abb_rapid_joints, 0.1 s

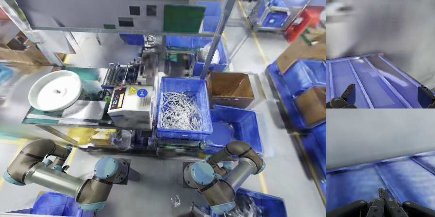R joints -145 -203 -85 10 57 144, -33 -703 144, -51 -23 -83, -17 -92 36, 0. L joints 166 -6 82 -135 -71 -101, -96 771 310, -43 -40 -81, -2 -89 45, 88. Camera -82 -46 1798, 48 2 -88, 5 -100 1
T_ROB_R: MoveAbsJ [-145.0,-202.5,-85.5,10.0,56.8,143.8], vmax, fine, tool0;
T_ROB_R: g_MoveTo 0.0;
T_ROB_L: MoveAbsJ [165.8,-6.0,81.6,-134.7,-71.4,-101.4], vmax, fine, tool0;
T_ROB_L: g_MoveTo 87.6;

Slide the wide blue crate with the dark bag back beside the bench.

T_ROB_R: MoveAbsJ [-146.5,-203.1,-85.3,11.4,56.8,141.1], vmax, fine, tool0;
T_ROB_L: g_MoveTo 87.3;
